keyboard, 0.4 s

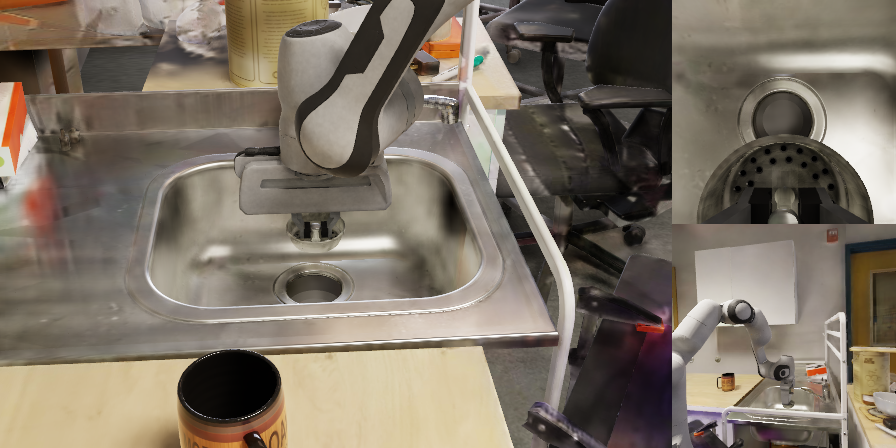R -27 624 949, 0 100 0, 100 0 7, 14. Camera 751, 0 54 84, 100 0 0

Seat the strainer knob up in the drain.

> a4 f84 w29 q1 x14
